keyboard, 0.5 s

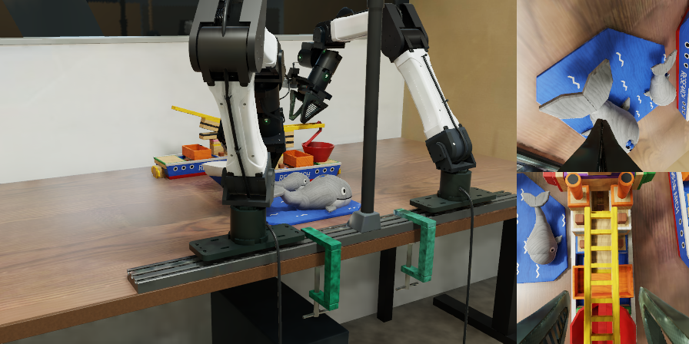R 107 207 1432, -46 86 -21, -44 -2 90, 56. L 25 258 1102, 8 91 41, 0 -41 91, 0. Camera 379, 0 24 97, 100 0 0

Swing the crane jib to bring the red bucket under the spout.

R> a6 f12 s3
